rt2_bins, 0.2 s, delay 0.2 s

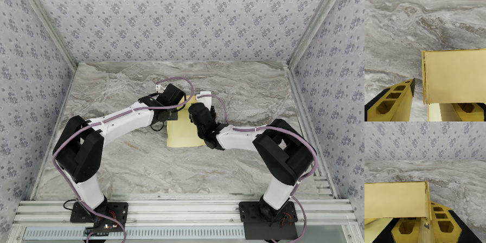R 402 -74 110, 91 3 -41, 3 -100 -1, 5. L 377 70 103, 58 0 -82, 1 -100 0, 35. Camera -112 -3 855, 50 1 -86, 0 -100 -1

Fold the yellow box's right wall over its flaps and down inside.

0 128 128 128 128 128 128 255 132 128 127 128 128 128 158
